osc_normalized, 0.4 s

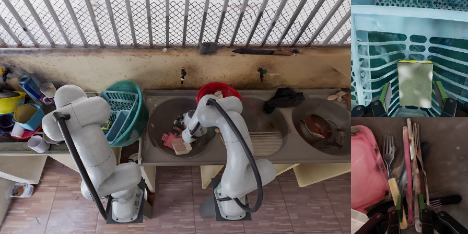R 484 -81 -177, 10 7 -99, 83 -56 5, 28. L 445 510 88, -5 -34 -94, -98 17 -2, 76. Camera -194 43 1217, 51 -2 -86, -2 -100 2

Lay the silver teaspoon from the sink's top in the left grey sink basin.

[-0.137, -0.018, 0.689, -0.019, 0.062, -0.188, 0.36, 0.045, 0.021, 0.442, 0.010, 0.003, 0.001, -0.72]
